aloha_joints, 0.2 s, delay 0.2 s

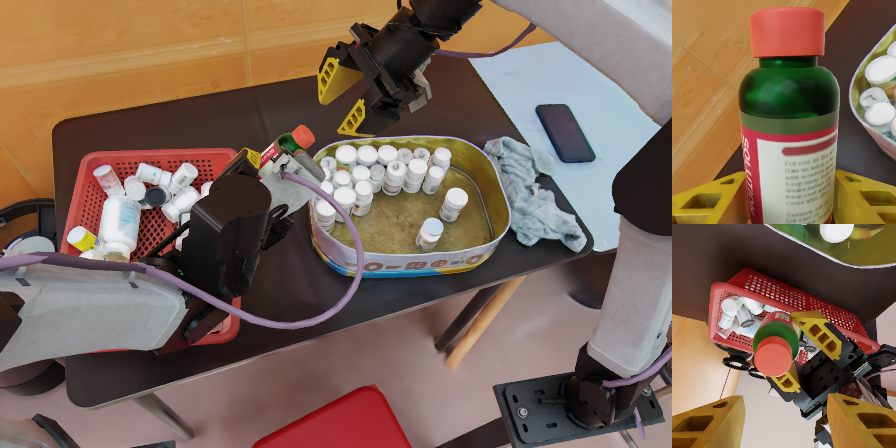R joints 27 114 115 -75 -35 99, 338 -28 233, -6 61 -79, -92 -34 -18, 42. L joints -48 90 29 43 -27 30, 326 61 143, 91 -32 -27, -42 -68 -60, 39. Camera -59 78 640, 50 -16 -85, -17 -98 8
[-0.834, 1.569, 0.511, 0.751, -0.472, 0.520, 0.41, 0.479, 1.991, 2.000, -1.304, -0.604, 1.725, 0.45]

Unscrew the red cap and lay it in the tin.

[-0.839, 1.562, 0.516, 0.810, -0.435, 0.522, 0.26, 0.486, 1.997, 2.024, -1.302, -0.629, 1.733, 0.45]
